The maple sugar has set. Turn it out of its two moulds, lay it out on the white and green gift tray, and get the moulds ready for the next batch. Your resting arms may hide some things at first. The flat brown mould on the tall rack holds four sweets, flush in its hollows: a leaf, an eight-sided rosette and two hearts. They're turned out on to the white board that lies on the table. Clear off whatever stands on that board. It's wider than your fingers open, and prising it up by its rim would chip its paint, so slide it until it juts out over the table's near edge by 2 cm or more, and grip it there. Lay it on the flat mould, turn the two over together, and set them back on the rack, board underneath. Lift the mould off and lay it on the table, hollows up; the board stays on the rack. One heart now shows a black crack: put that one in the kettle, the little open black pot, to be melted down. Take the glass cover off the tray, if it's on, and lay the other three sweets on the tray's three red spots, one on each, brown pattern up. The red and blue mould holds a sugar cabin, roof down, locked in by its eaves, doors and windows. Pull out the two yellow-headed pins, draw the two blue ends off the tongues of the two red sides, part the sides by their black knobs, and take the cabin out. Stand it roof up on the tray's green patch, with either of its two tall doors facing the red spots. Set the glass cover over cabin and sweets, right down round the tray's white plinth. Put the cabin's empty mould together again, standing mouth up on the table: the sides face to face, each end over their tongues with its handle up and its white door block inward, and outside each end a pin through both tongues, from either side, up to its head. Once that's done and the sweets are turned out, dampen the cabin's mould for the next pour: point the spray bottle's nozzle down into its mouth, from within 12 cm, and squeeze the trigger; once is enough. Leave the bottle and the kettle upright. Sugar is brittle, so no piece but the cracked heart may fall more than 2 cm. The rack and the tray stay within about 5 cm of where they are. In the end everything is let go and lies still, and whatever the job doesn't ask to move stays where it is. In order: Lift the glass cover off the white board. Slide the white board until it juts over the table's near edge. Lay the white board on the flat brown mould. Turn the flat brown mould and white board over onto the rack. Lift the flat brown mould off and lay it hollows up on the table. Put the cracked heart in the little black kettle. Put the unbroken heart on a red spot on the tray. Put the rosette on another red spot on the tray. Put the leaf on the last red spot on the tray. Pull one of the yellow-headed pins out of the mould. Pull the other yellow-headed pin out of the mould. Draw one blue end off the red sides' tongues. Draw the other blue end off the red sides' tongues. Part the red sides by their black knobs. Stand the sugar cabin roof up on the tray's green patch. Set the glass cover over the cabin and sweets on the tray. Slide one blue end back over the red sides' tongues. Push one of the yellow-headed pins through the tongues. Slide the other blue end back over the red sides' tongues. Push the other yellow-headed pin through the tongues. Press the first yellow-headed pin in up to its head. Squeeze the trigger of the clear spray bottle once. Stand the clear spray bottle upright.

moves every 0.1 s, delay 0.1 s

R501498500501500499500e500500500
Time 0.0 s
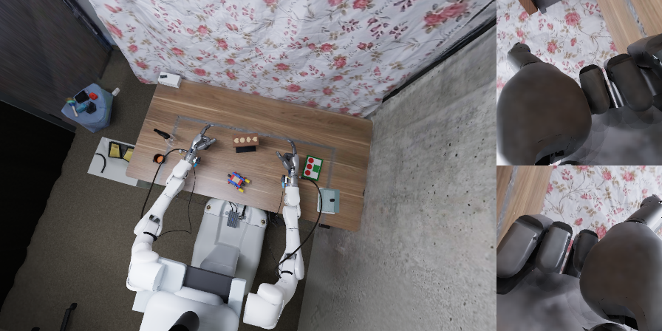C579 R545780330428482567442464427095e550767181 L453789351598490520486540590097e381765224

R502491499503500497500e501500500
R504481497505499494500e502499499
R506470495508498490500e503499498
R509463493510498486500e503499497
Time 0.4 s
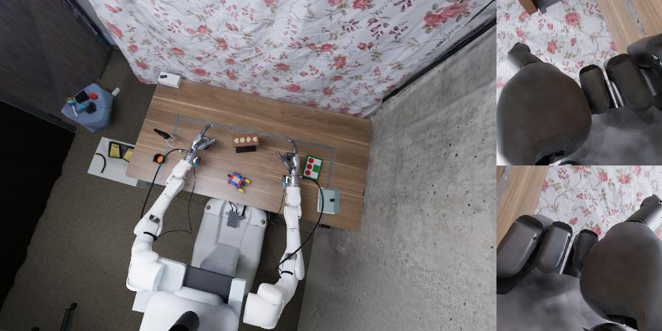C579 R545776329426483565441472425095e550766180 L453789351598490520486540590097e381765224

R510460490511498483500e504499497
R509458486512498481500e504498496
R507460482513498478500e505498495
R506464480512497475500e505498495
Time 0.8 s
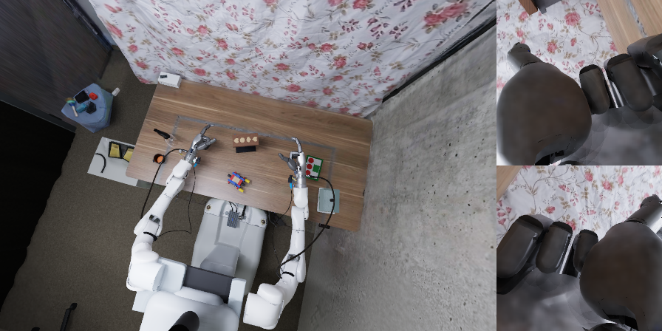C579 R547760324420494560440500420095e552766179 L453789351598490520486540590097e381765224

R506471478510497471500e506497494
R508479476509498469500e506497493
R510489475507498467500e506497492
R514501475504499466500e506497491
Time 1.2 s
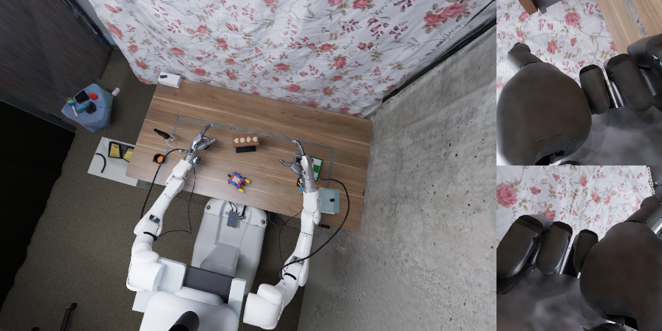C579 R547752315420521556453534419095e554765176 L453789351598490520486540590097e381765224

R520511475501500465500e506497490
R527522475497501464500e506497490
R537530474495503464500e506497489
R547535472492504465500e506497489
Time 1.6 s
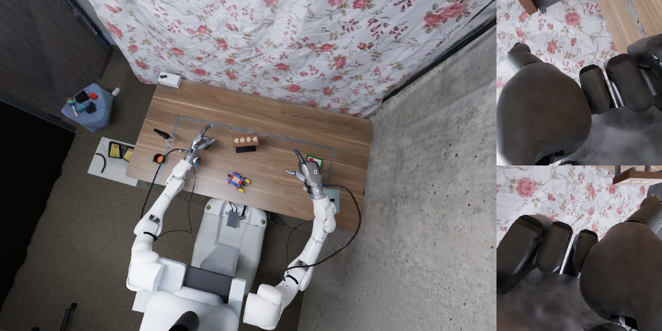C579 R554760305440560554477551417095e556764173 L453789351598490520486540590097e381765224

R555539469489505467500e505497490
R563539466487506468500e505497490
R567537462486508471500e504497490
R569534458485509474500e504498489
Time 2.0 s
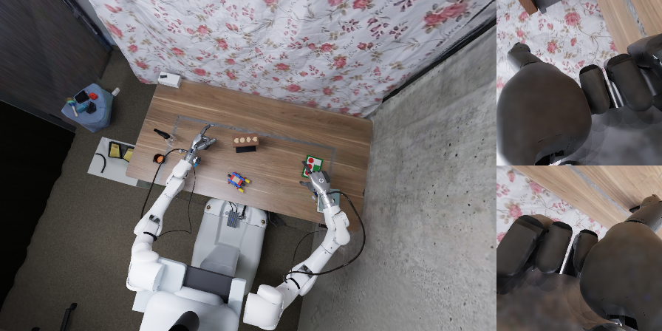C579 R576778292480588542495542410095e558763169 L453789351598490520486540590097e381765224

R569530455485509476500e503497490
R565525454485508479500e503497492
R560519455486508483500e503498493
R552513458488508486500e502498493
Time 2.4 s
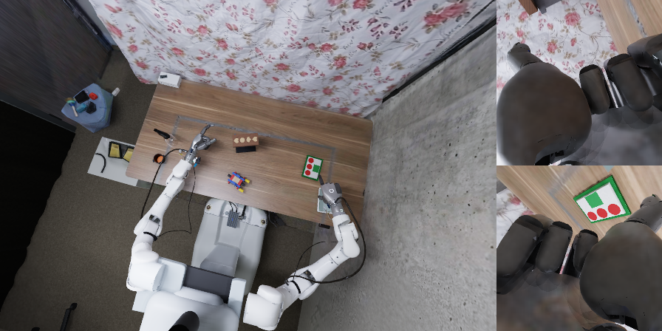C579 R602791274514597521495522403095e559762166 L453789351598490520486540590097e381765224

R541509464491507489500e501499494
R530506472493505492500e500500495
R517503483496503496500e500500498
R507501493e500500499
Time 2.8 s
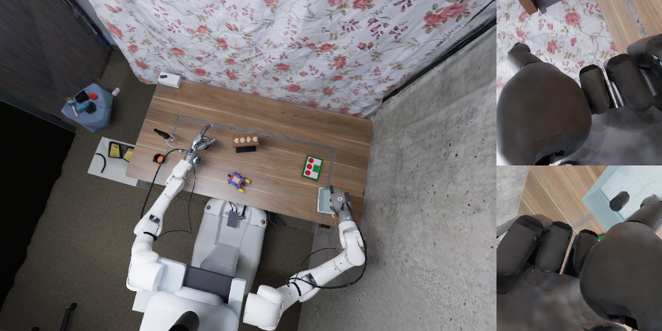C579 R617795261529595507489511401095e560761164 L453789351598490520486540590097e381765224

R502500498
hold
hold
hold
R500507499500500500482
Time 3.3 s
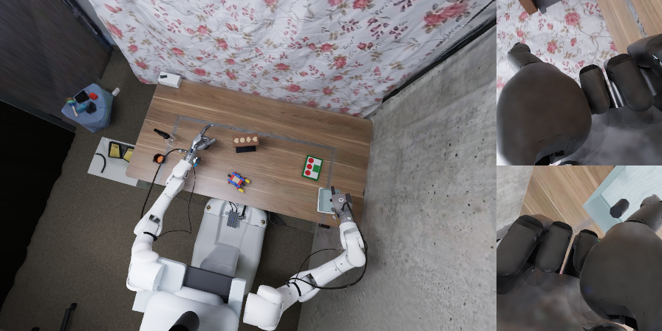C579 R618795260530595507489510401095e560761163 L453789351598490520486540590097e381765224

R500513499500500500482
R500517499499500500476e502498487
R499518499499500500484e503496484
R499519497499500500479
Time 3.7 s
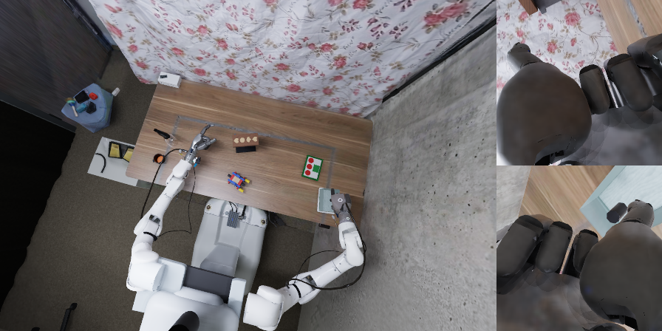C579 R619799261530595507488511401063e560761161 L453789351598490520486540590097e381765224

R498519498499500500485
R499514499499500500474
R499511500500500500481e502497493
R499506500500500500495e503497494
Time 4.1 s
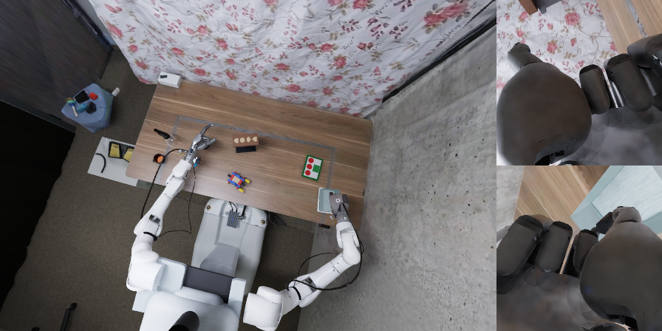C579 R619805260531595507489511401026e560761158 L453789351598490520486540590097e381765224

R499504499
R499501500500499501477
R500500500500500501477
R500500500500500500487
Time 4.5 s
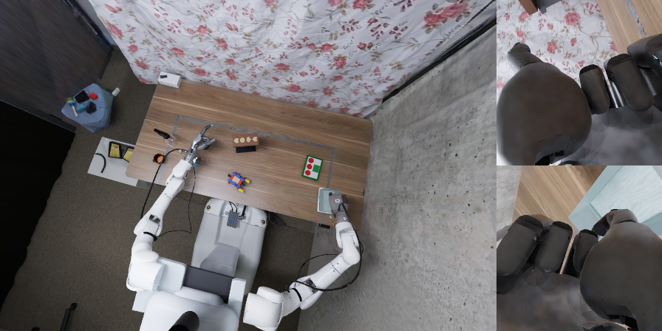C579 R619806260530595506489510401016e560760157 L453789351598490520486540590097e381765224

R500500501500500500487
R500500501500500500487
R500492501
R500485501
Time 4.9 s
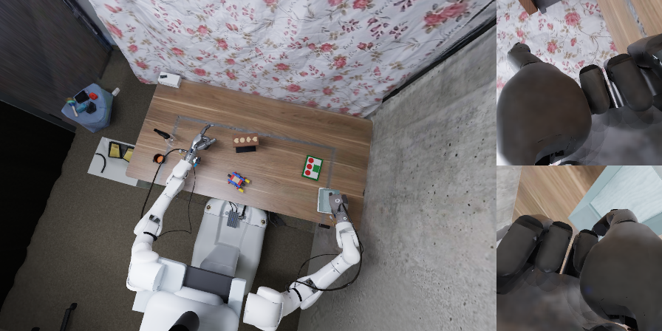C579 R618806260530595506489510401016e561760157 L453789351598490520486540590097e381765224

R501476501
R502471501
R503480502
R502491502e504496497
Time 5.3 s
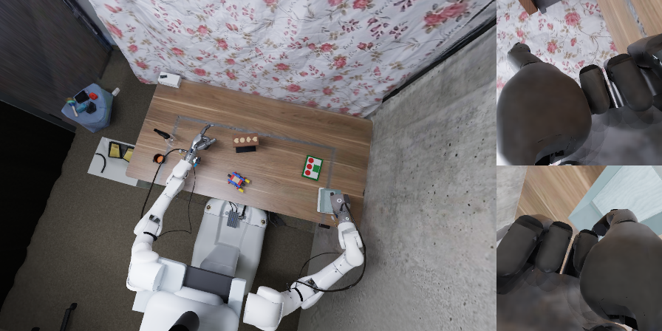C579 R618799260529595506489509401016e562759158 L453789351598490520486540590097e381765224

R501497500e503497496
hold
hold
hold
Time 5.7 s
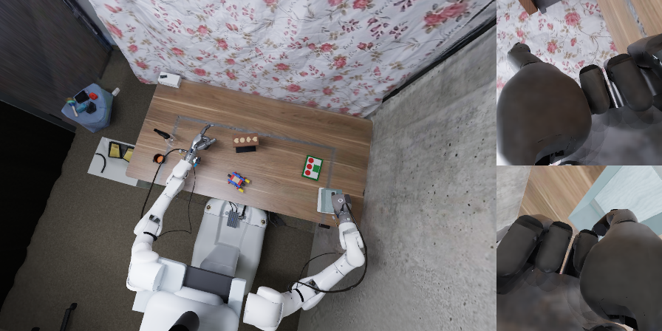C579 R619798260530595506489510401016e563758157 L453789351598490520486540590097e381765224

hold
hold
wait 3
R507499514500504500490
R513497527500508500490
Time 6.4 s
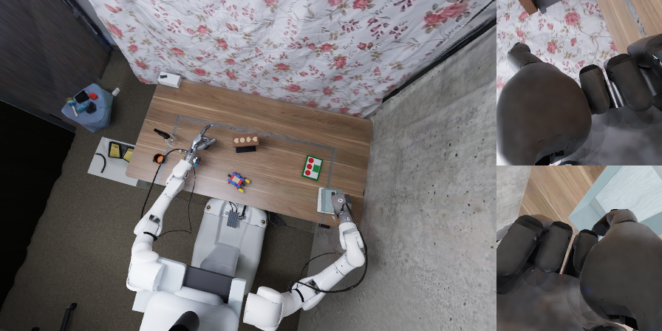C579 R619797260530595506488510401016e563758158 L453789351598490520486540590097e381765224

R515495535501510500490
R514496536501509500490
R513497534500509500490
R513496534500509501490
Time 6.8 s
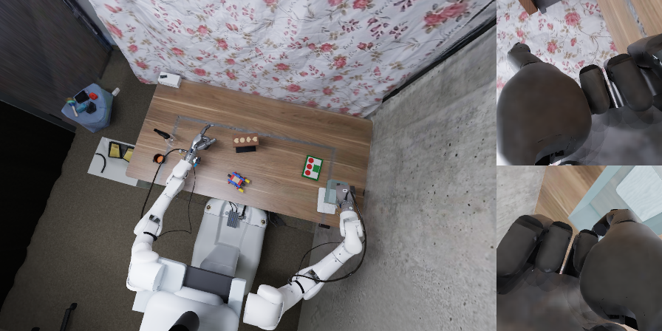C579 R626796272531595502475510404016e564758169 L453789351598490520486540590097e381765224

R514495536501509501490
R514495535501509500490
R513496535500509500490
R513497535500509500490
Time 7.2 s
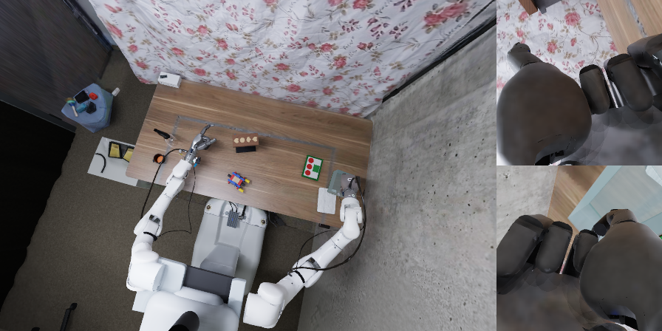C579 R632795285531595498462511408016e564756182 L453789351598490520486540590097e381765224

R513496535500509501490
R511501533500508501490
R512505533500508500490
R506518522500505500490
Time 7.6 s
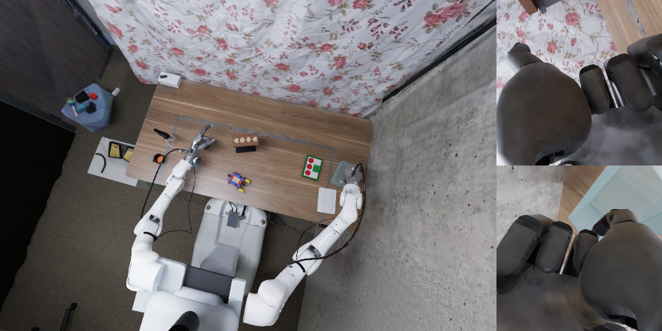C579 R639795298531595494450511414016e564752194 L453789351598490520486540590097e381765224

R501527513
R499534503
R499533500
R498519500
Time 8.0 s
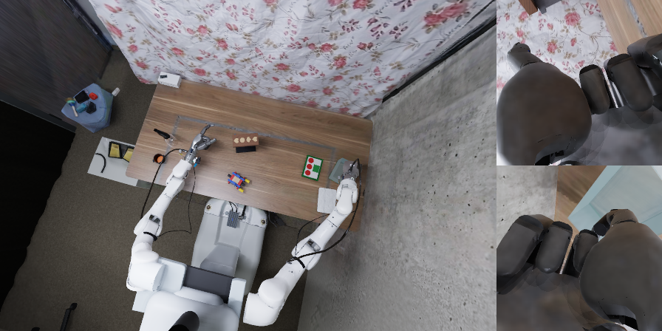C579 R640804303531595494448511416016e563750199 L453789351598490520486540590097e381765224

R498509499499501501520
R499501501500501500520
R499500501500500500513
R499502500
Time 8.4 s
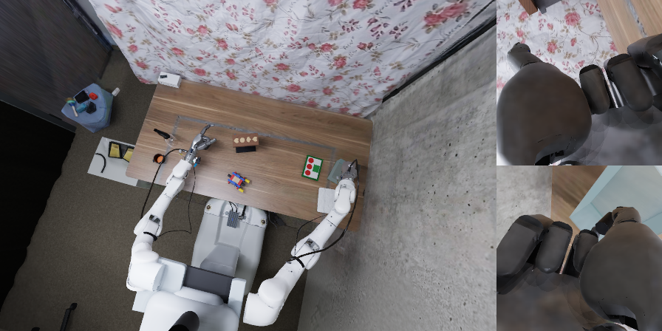C579 R640807303530595493447511416029e562750200 L453789351598490520486540590097e381765224

R499503499
hold
hold
R500490500
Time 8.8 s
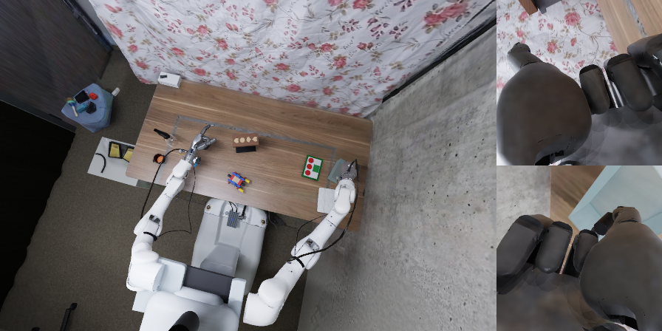C579 R640808302530595493447511416029e563750200 L453789351598490520486540590097e381765224

R500480500
R501470501
R502466501
R502478501
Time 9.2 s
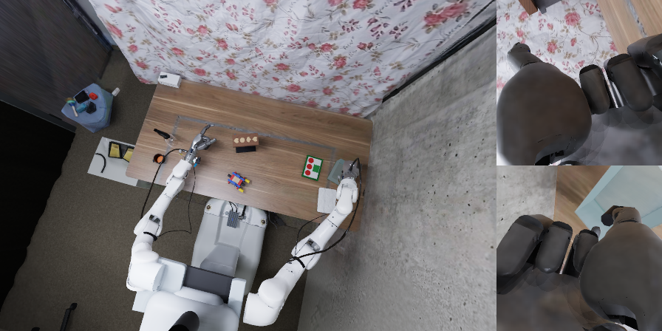C579 R639801302530595492447510416029e563750200 L453789351598490520486540590097e381765224

R502490501
hold
hold
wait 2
R500495487499497500511
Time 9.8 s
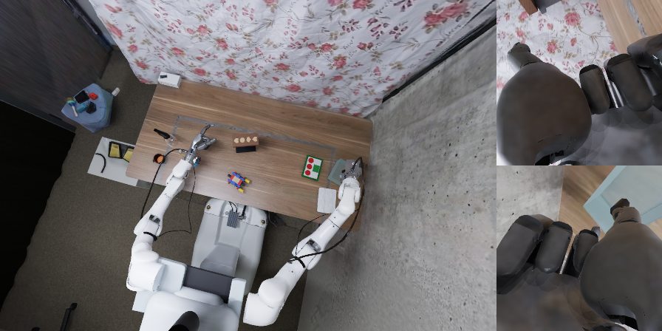C579 R640796303530595493447511416029e564749199 L453789351598490520486540590097e381765224

R500489475498494501511
R504487465498493500519
R504489463498492500515
R503494465498493500508
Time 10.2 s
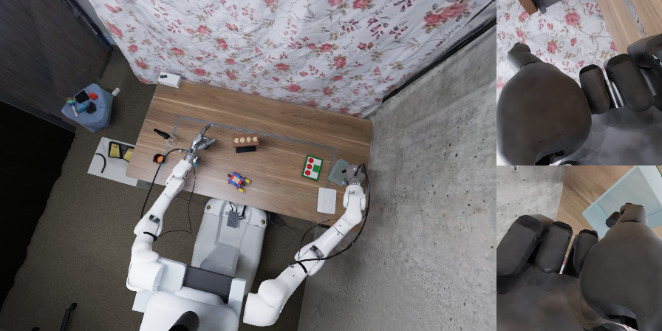C579 R639793293530595494455508411049e566750192 L453789351598490520486540590097e381765224

R503500465498493500527
R501507464497492501526
R502509467497494501512
R503515471498495501500
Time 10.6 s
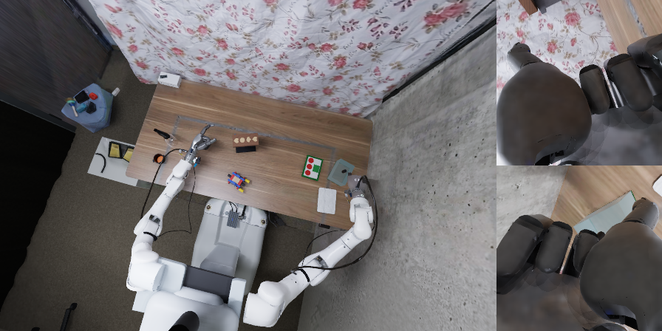C579 R639793280529595494466504406077e570750182 L453789351598490520486540590097e381765224

R501522472498494501500
R501524473498494501500
R501526475498495500500
R501526477498496500500
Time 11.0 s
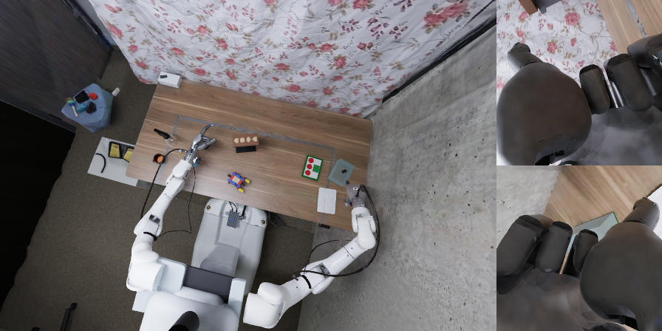C579 R639800270529596495474503404078e571750175 L453789351598490520486540590097e381765224

R500526479498496501500
R501518486498497501500
R501515491
R499515496
